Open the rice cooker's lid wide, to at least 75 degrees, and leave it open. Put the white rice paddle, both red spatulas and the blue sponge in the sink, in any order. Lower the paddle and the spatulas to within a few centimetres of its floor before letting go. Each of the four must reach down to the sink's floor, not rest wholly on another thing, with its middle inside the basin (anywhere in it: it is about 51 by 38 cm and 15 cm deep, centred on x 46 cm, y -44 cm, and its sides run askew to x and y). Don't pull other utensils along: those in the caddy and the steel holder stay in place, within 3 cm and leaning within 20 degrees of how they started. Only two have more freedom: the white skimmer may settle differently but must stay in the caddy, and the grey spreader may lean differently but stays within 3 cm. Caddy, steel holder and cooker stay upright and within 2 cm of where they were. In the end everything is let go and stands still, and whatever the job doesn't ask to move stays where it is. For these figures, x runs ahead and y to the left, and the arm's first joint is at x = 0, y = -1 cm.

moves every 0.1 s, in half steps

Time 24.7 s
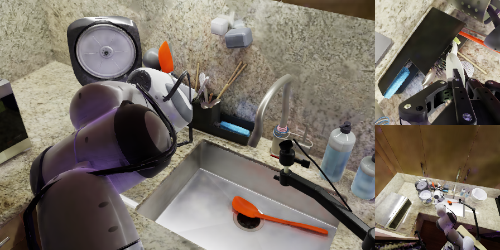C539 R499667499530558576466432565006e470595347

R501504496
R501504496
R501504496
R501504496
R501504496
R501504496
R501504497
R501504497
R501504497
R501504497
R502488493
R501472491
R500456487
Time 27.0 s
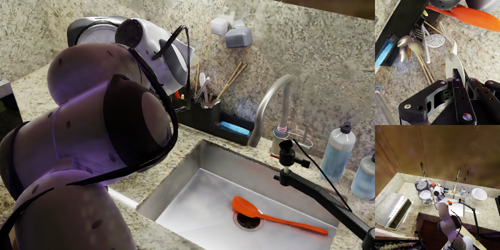C539 R501629492533555577469430564006e471575332

R524344388503498503494
R502384368487488498494
R477430353470478494494
R443510363450466486494
R421568380438456480494
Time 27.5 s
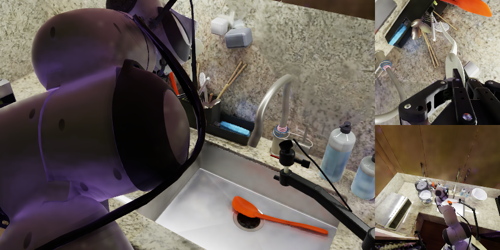C539 R502612475534561572464437569006e475560315

R409604399434450475494
R406614415433446473494
R409614424435446472494
R414610433435448472494
R434606439437448472494
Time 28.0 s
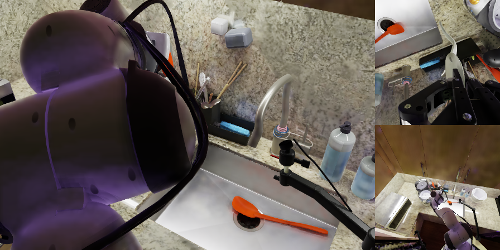C539 R483639455529585544435484574006e475558312

R450608448438448469494
R482608455438448469494
R509612461438450469494
R550612463441450470494
R581612465441450470494
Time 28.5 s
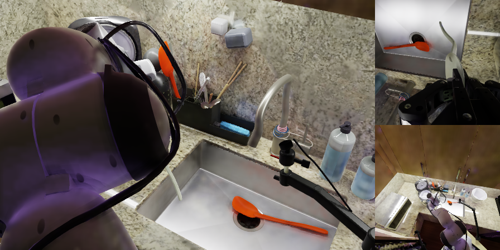C539 R482663441538591515418526550006e470564319

R607608468444452473494
R623602469446454475494
R629598469449454476494
R630598466449454476494
R630598464449452476494
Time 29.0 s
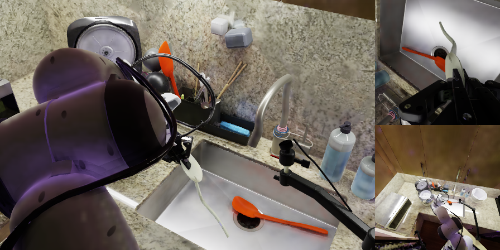C539 R504685430551586493416551515006e468573329

R629600462447452476494
R629602462447452476494
R628604465447454476494
R620612472450456478494
R610622482455458480494
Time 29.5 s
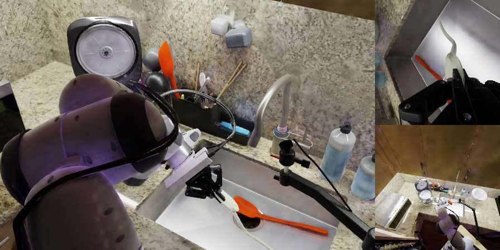C539 R526703419565573479424562480006e468583339

R585630501466462487494
R563634522474468492494
R539626539483474495494
R526616550490478497494
R515598554496482499494
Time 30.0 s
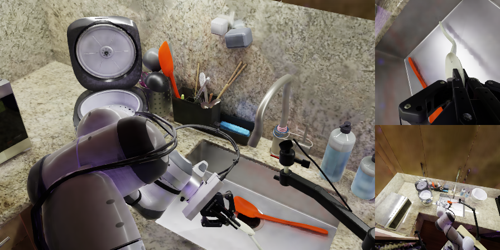C539 R539728414574562474434562458006e468602349

R511582554497484503494
R509562550499486504494
R506546547500488506494
R501532540503490508537
R499524534503492508537
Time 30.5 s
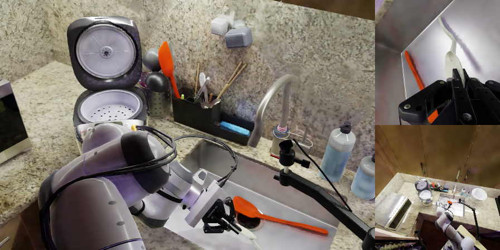C539 R541737417577559476437563454012e468612352

R496518531503492509536
R498512530503494508527
R497510529503494508517
R497508529503494508508
R497508527503494508500
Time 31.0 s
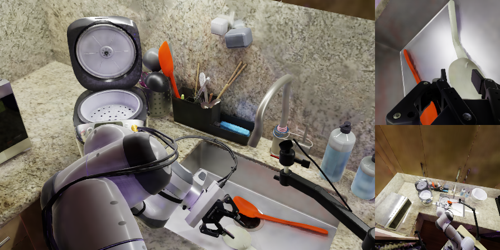C539 R541738418577560476437563454044e469613352

R497508527503494508500
R496508525503494508500
R498508524503494508500
R498508524503494508500
R498508524503494508500
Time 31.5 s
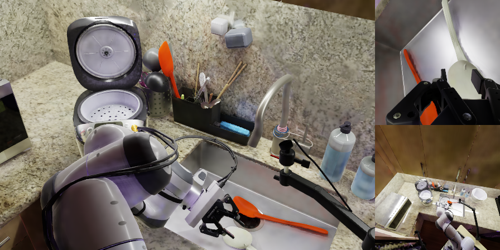C539 R541738418577560476437563454043e469613352

R498508524503494508500
R496508525503494508500
R498506524503494508500
R500502517502494506500
R500502513501494504500
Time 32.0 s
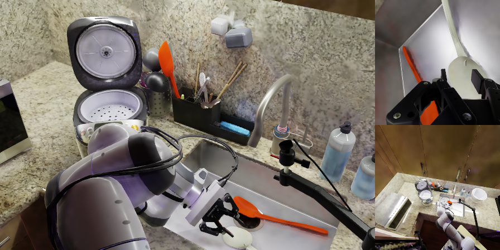C539 R540738420575561477436562454043e470613353

R500500511501494502500
R497500510499494503500
R497500510
R499500509
R499500509
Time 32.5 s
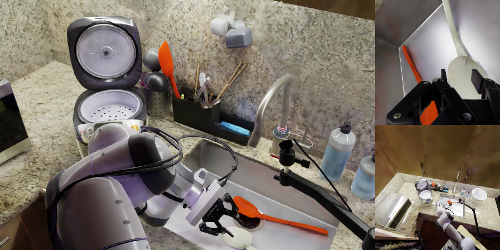C539 R540739420575561477436561454043e470613353

R499500509
R499500509
R499500509
R501500508
R500500506
hold
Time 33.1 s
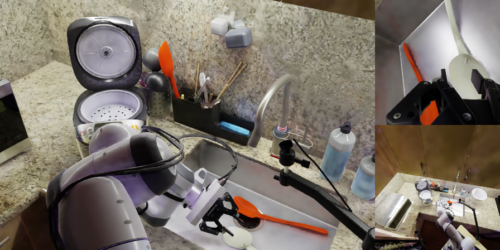C539 R540739421576562478437561453043e471613353

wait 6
R494476500504502501500
R486456503507502502500
R475418507512502504500
R466386506517504505500
R452352509529506504484
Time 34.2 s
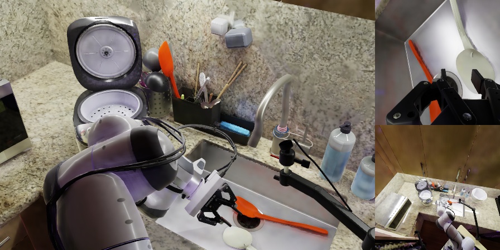C539 R539733425574564481436562455043e471608352

R442328510539508507484
R433320515555510510487
R430322517564512513500
R430326517571514515500
R430334517574516518500
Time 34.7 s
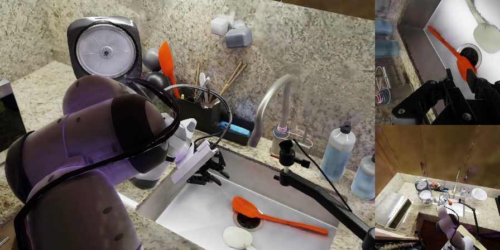C539 R527697437570571505431570481028e469583338

R428338519575516520500
R429342521576516522500
R428344526578516521500
R429346527578516521500
R424352536576516522500
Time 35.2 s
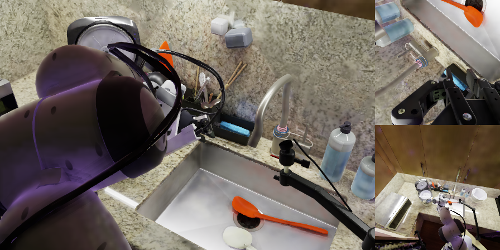C539 R515666448564568536424562519028e469567323

R418358544574514522500
R408370558573514521500
R402380571571514519500
R394392589570514517500
R387398606567512514500
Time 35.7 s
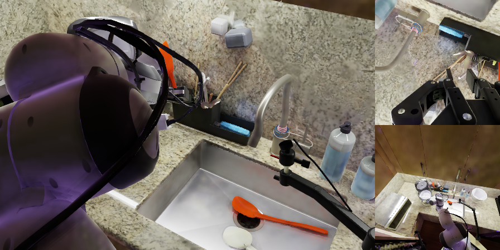C539 R498642460559556559419537546028e467563316

R386408620565512511500
R383416629565512509500
R401436639561512506500
R418454644559510504500
R453484642550510503500
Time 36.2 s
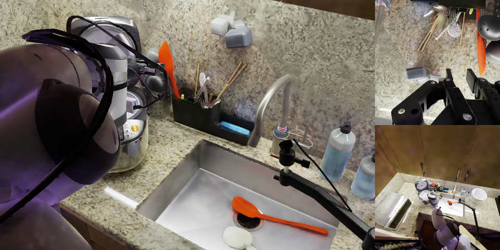C539 R481629478558539571420514558028e457572321

R481506638543508502500
R494520621533506503500
R496524608529504503500
R490518584522502503500
R481510564518500504500
